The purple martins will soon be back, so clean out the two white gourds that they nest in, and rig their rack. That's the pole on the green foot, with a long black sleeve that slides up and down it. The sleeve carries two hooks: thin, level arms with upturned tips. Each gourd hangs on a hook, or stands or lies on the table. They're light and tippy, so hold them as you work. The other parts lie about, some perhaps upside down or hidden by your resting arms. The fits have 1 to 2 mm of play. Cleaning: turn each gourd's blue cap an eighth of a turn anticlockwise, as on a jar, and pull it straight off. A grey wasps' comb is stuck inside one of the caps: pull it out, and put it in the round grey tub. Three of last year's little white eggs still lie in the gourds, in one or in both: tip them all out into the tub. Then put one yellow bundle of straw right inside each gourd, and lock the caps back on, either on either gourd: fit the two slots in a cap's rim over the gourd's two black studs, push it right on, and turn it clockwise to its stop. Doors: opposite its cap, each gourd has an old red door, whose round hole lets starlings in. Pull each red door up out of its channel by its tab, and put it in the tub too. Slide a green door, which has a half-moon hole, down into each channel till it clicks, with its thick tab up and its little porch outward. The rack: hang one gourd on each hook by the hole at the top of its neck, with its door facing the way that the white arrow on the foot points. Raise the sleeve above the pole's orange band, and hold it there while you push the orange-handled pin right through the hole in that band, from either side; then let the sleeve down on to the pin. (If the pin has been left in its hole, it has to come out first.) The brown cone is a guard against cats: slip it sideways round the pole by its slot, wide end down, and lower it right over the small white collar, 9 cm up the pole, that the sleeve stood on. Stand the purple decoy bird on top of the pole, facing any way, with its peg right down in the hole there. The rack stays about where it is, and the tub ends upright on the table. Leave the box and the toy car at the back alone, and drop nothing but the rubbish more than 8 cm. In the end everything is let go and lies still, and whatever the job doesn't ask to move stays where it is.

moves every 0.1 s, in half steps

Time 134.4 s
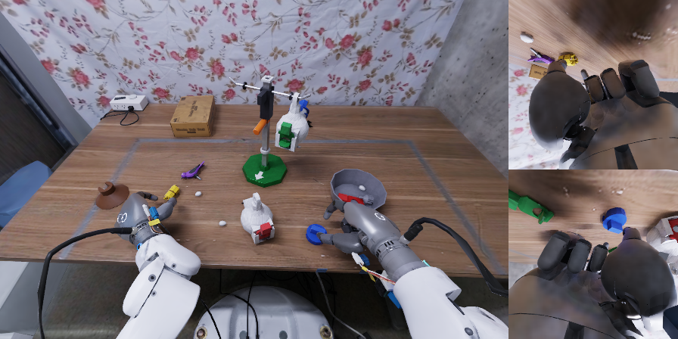C547 R541620314460587530452508413041e616561204 L436626338512574566401503515036e446583205

hold
hold
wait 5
R496514504500502500489 L502510513500500500506
R489528509500504500489 L503520525500500500506
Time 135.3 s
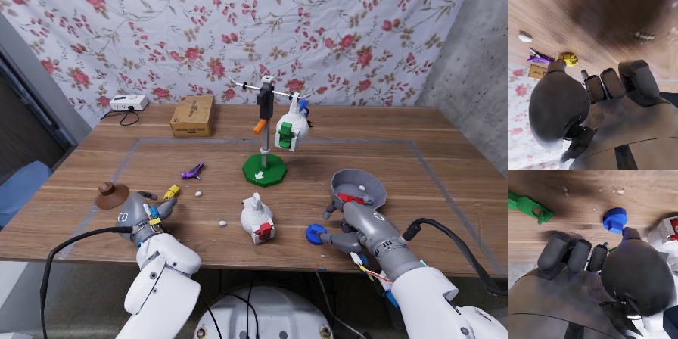C547 R541622315461587531451509413036e615562204 L436627339512574566401503515040e446584206

R486532509499504501495 L503522528
R486526509 L502520524
R490518507 L503516517
R492514506 L502512513
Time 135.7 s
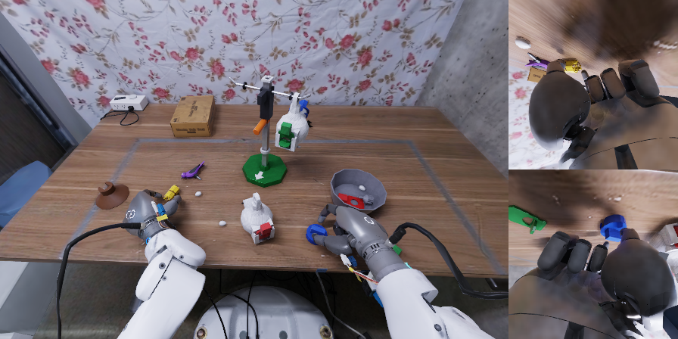C547 R539627316461587531450508414033e612566205 L436631343512574566401503515041e448584210

R494510503 L502506510
R494506503 L500504506
R496504501
hold
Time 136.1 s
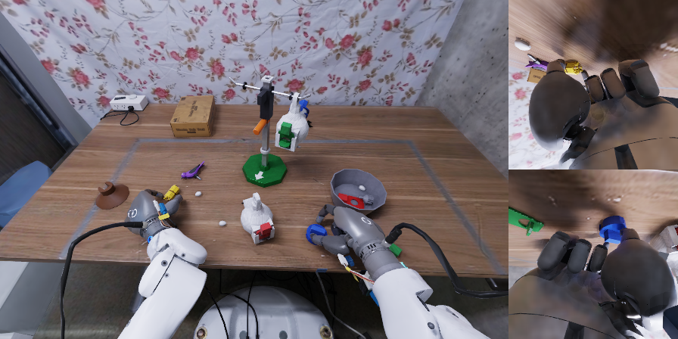C547 R539628317461587531450508414033e611567205 L437631344512574566401503514041e448584211

hold
hold
hold
R499500499500500500468 L500500500500500500460
R499500499500500500468 L500500500500500500460
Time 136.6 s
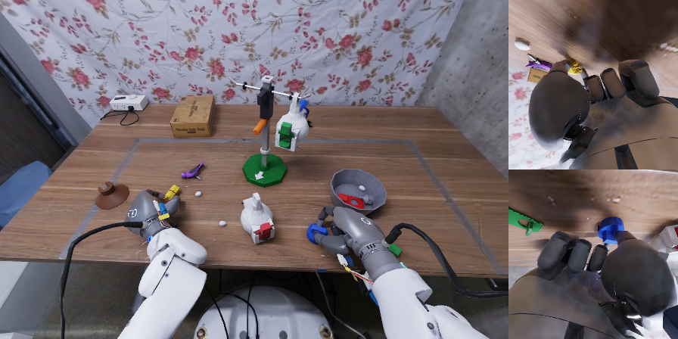C547 R538628317461587531450508414011e611567205 L437631344512574566401503514023e448584211

R500500500500500500493 L500500500500500500481
R500500500499500499493 L500500500500500500481
R500500500499500499493 L500500500500500500481
hold
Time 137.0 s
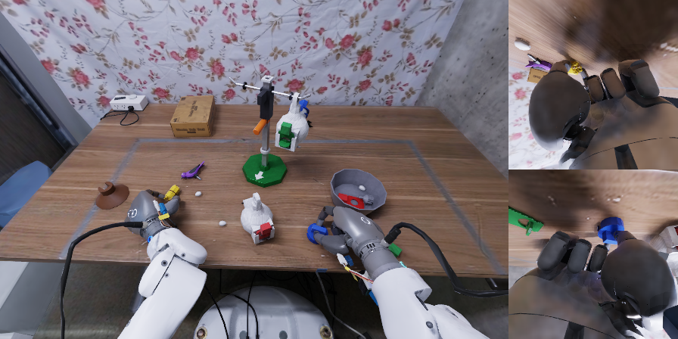C547 R538628317461587531450508414011e611567206 L437631344512574566401503514023e448584211

hold
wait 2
R501494499 L500494500
R500488500 L500488500
R500470500 L500472500
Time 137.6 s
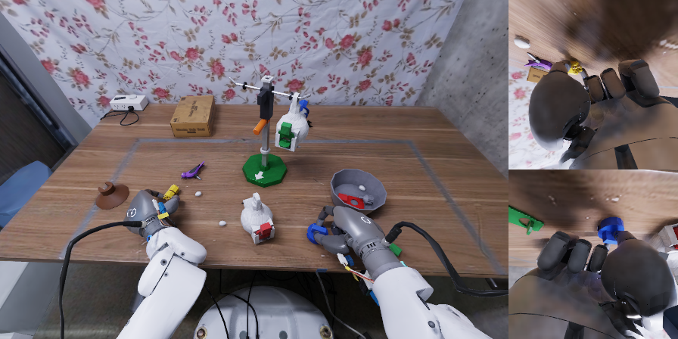C547 R538627316461587530450507414011e612566206 L436630344512574566401503514023e447584211

R501456501 L501456501
R512430528495494526493 L523456503500528508490
R523414554489486551493 L544462504499554516490
R555396581489486562493 L549476495499570524490
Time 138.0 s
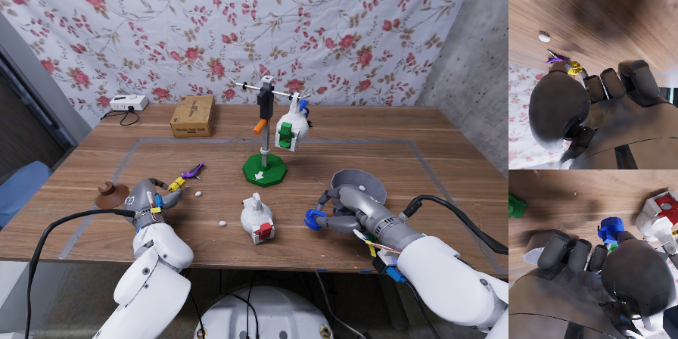C547 R537613322437575520458488410011e617560206 L443622346523575562407498537023e434582209

R566404584485486567493 L552482492499576527490
R567420580486490557493 L552486490497580528490
R557430576491492550493 L549486492497580528490
R532458548495496528493 L545484497499578530490
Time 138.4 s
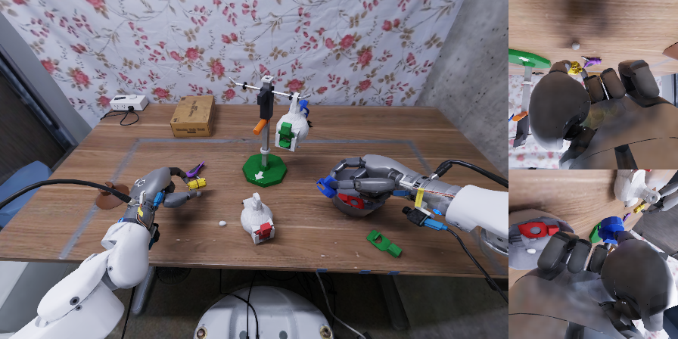C547 R545598334412547506476466409011e619559209 L457619345541580544442486580023e406569211

R521482527500502508493 L544484501499578530490
R504494507 L542482505499576530490
R503500503 L540478511502576530490
R503500503 L543476514503576528490
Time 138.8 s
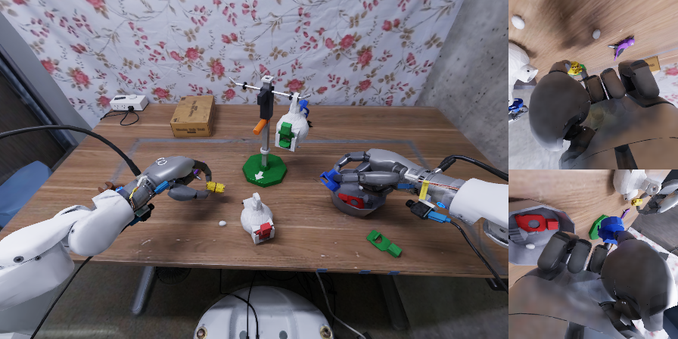C547 R547597335411545506476465409011e619559210 L469616343544588518497482598023e393556226

L544476518502576527490
L546470525502574527490
L550464532503574525490
L557458536506576523490
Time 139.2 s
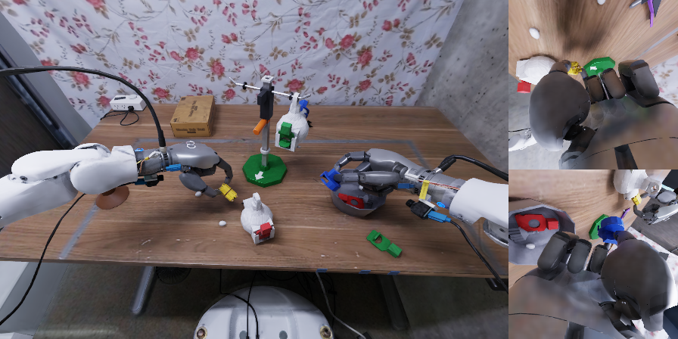C547 R547597336411545506476465409011e619559210 L479615341531595494553488584023e397552250

L564456538504576521490
L564460535504564518490
L564464529506554514490
L544480512504530507490
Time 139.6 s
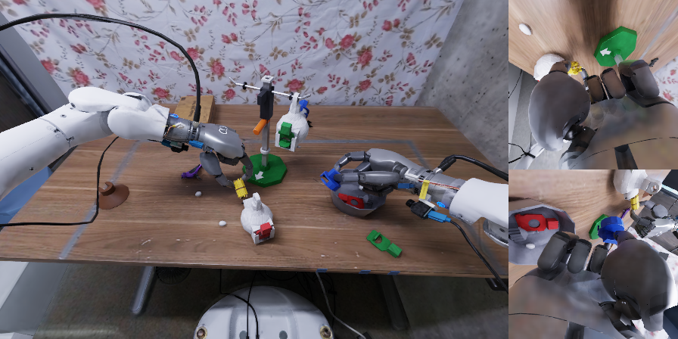C547 R547597336411545506476465409011e619559210 L489611343515598486583495555023e412546277

L527492504501508501490
L506502497e493492501
L499508493e493492501
L496506496
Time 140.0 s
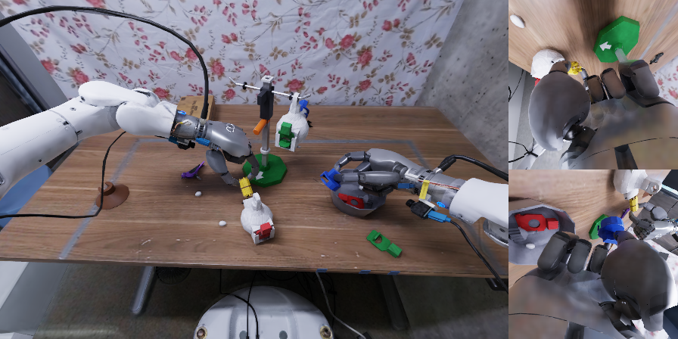C547 R547597336411545506476465409011e619559210 L491610343515598486584495554023e414544280

hold
hold
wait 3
L501504496503496500490
L504508493504492499490
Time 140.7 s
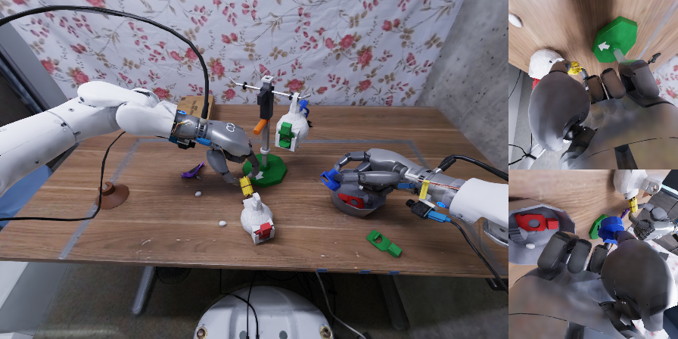C547 R547597336411545506476465409011e619559210 L492610344515598488583494555023e413545278

L503512486504492499490
L500516483
L503514483
L503512489
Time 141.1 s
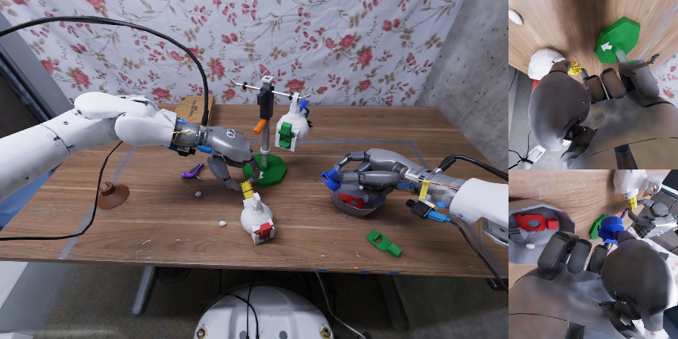C547 R547597336411545506476465409011e619559210 L493612341516598489582493557023e409548274

L503510489
L503510489
L503508489
L506508489
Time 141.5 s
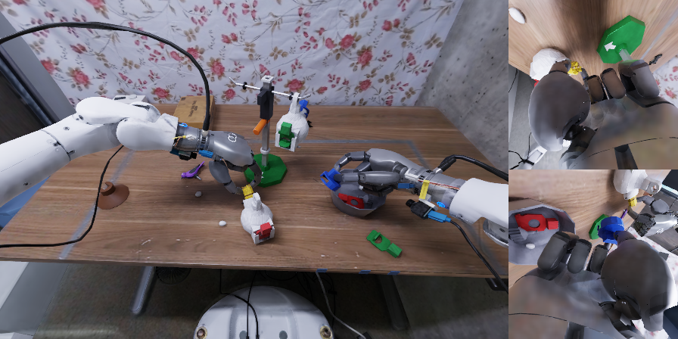C547 R547597336411545506476465409011e619559210 L494614339516598489582493557023e409549272

L506510489
L503510489
L503510489
L504510490
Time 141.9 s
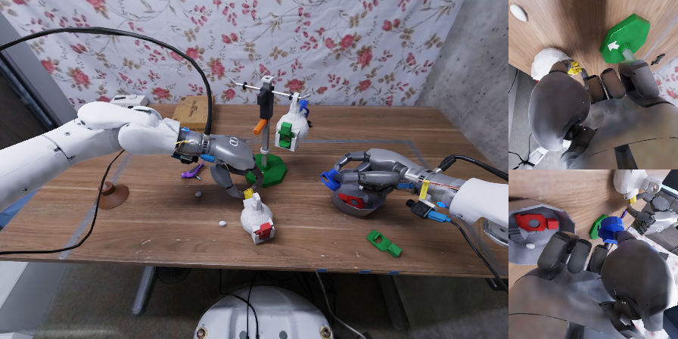C547 R547597336411545506476465409011e619559210 L495615338516598490582493557023e408550271

L504510490
L501506493
hold
hold
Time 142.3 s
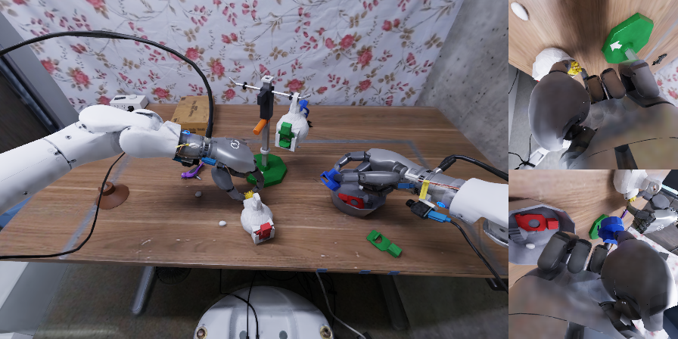C547 R547597336411545506476465409011e619559210 L495616337516598489582493557023e408550270

hold
L500502500500500500522
L500500500500500500522
L500500500500500500517
hold
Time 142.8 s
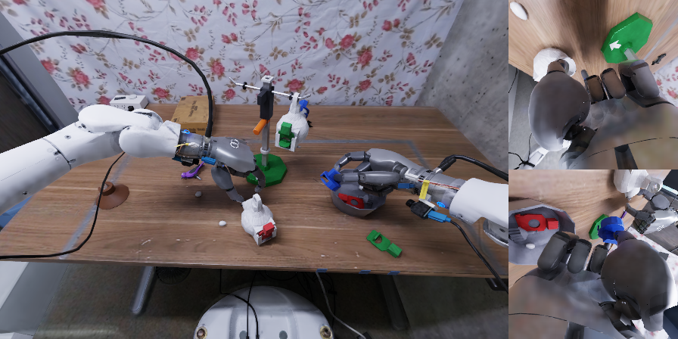C547 R547597336411545506476465409011e619559210 L495616337516598490582493557039e408550270

hold
hold
hold
hold
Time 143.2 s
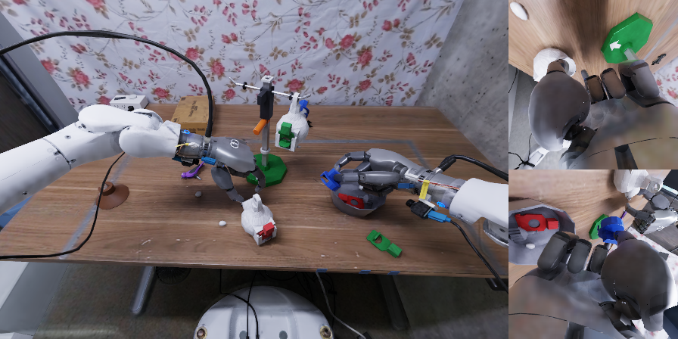C547 R547597336411545506476465409011e619559210 L495616337516598490582493557039e408550270

L499500501
L492492511
L487484521
L487468519497486486500
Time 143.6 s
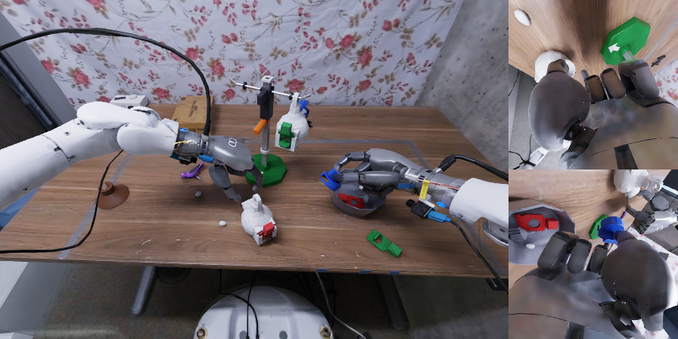C547 R547597336411545506476465409011e619559210 L494614338517598489581492558039e407550270

L490456510494474469500
L483462483490460453500
L481470465485450446500
L481482448482448446500
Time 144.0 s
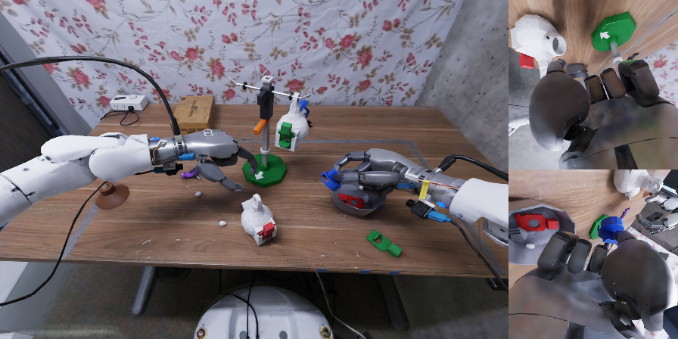C547 R547597336411545506476465409011e619559210 L493603338552585494554473579039e399553253

L484490439481448448500
L487496436480444452500
L489502434477442458500
L495510431473440465500
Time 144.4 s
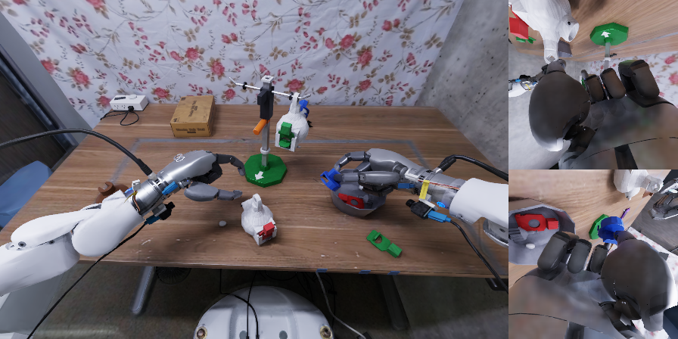C547 R547597336411545506476465409011e619559210 L490600331576564513507472596039e392555228

L499512429470438471500
L504514431469436472500
L506512433467434473500
L521514456476452479500
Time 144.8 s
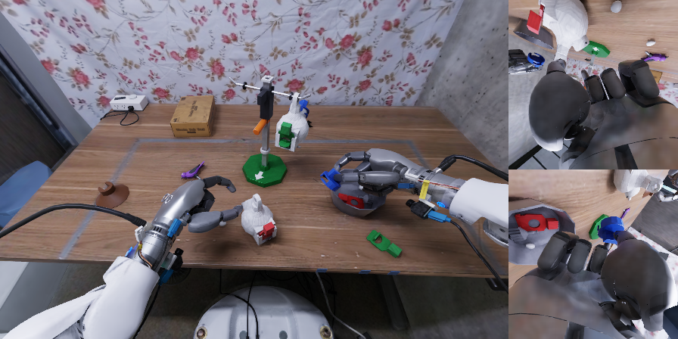C547 R547597336411545506476465409011e619559210 L489603321574557535461494592039e396559208

L534514477486470483500
L528514500494484492500
L524508510499494496500
L510500513
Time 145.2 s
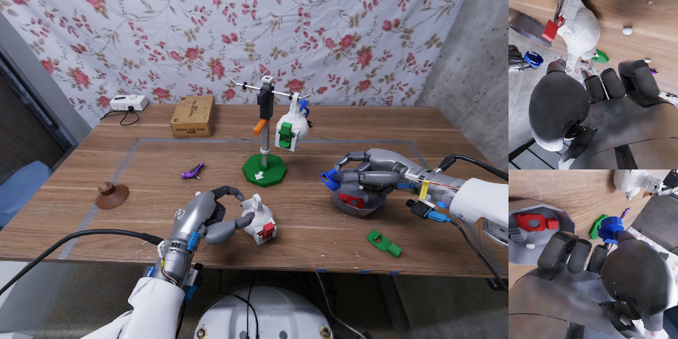C547 R547597336411545506476465409011e619559210 L494606319574555540452500588039e404566202

L500498508
L497498506
L499498504
L499498504
L499498504
L497498503
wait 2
L511508503500486500500
L524516504501472499500
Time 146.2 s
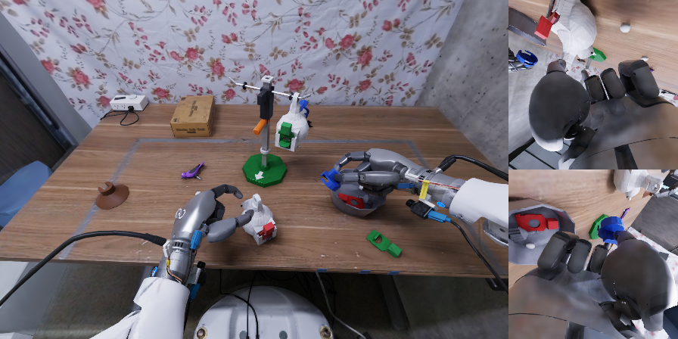C547 R547597336411545506476465409011e619559210 L494607321570555546446498584039e407568202

L538516504500480494500
L535514507497492494500
L519508513
L514506511
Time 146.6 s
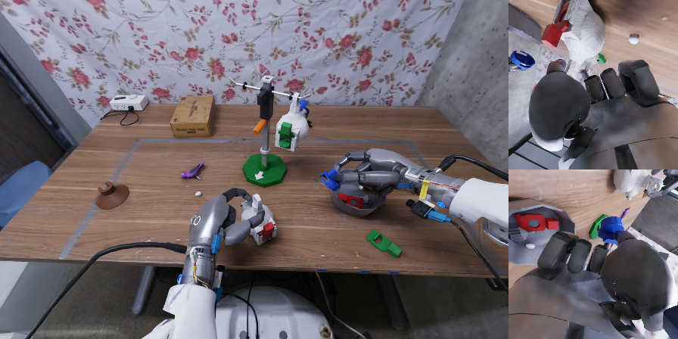C547 R547597336411545506476465409011e619559210 L499610322568554550441501581039e416574202

L511506508
L509506506
L506502503
L503502500
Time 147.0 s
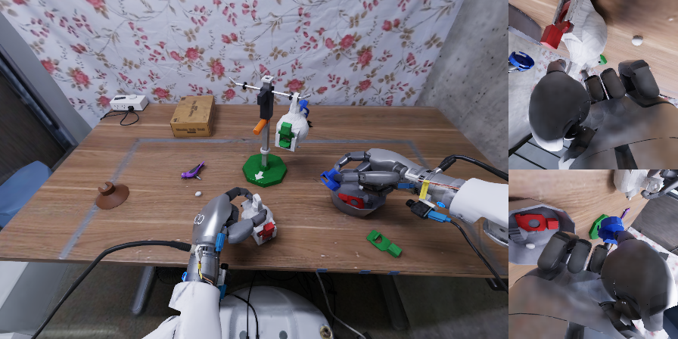C547 R547597336411545506476465409011e619559210 L500610323568554550441501581039e418575203

hold
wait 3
L501500499500500500460
L501500499500500500460
L501500499500500500484
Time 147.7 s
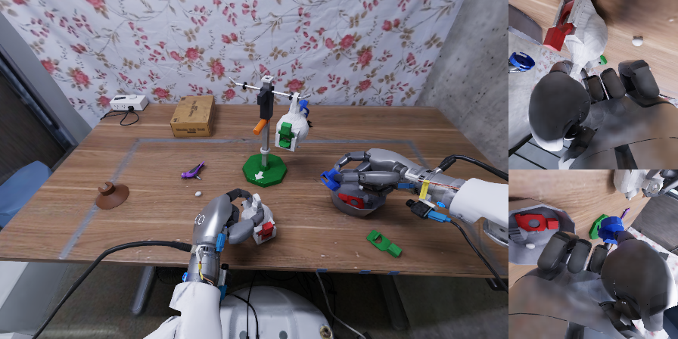C547 R547597336411545506476465409011e619559210 L500610323568554550441501581021e418575203

L500500500500500500484
L500500500500500500484
hold
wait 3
R503492511497500509493 L500494500
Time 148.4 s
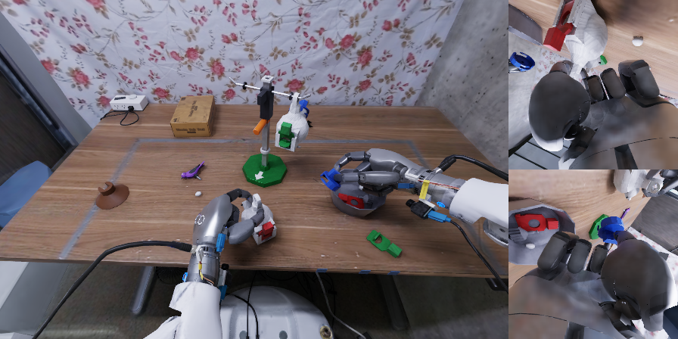C547 R547597336410544506476465410011e618560211 L501610323568554549441501581021e418575203

R504486521493500518493 L500490500
R505480538490502533493 L500472500
R499476547488504541493 L501458501
R489494531492504526493 L518456504507518513490
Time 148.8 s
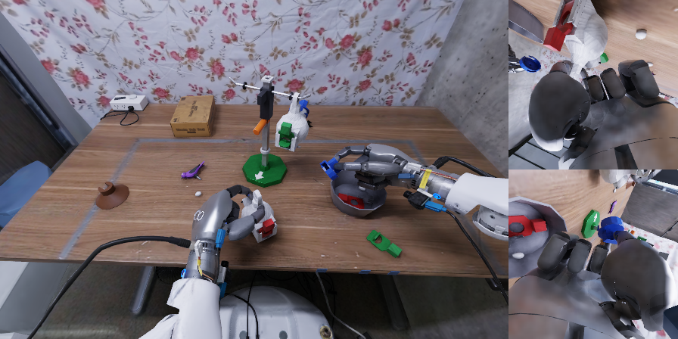C547 R547593342403524505484454413011e615564215 L502606323568556548443500582021e416575204

R477508512499502507493 L535464507512536525490
R480512497 L548472514517552537490
R491506497 L557474516523558542490
L557478519525560546490
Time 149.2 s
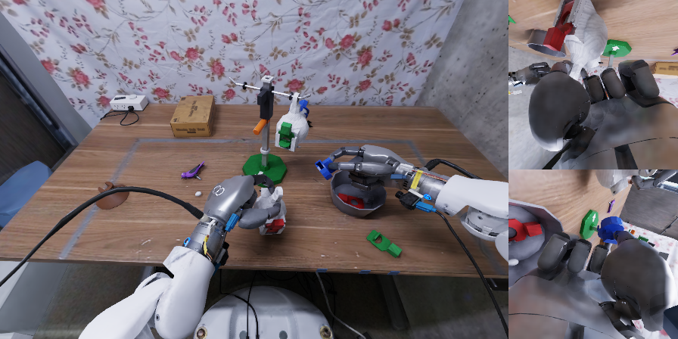C547 R545595342403523505484453413011e613566216 L513603323567568529477481596021e406570219

L557482519523562545490
L555478523523560545490
L553476529526560545490
L554474531523558542490
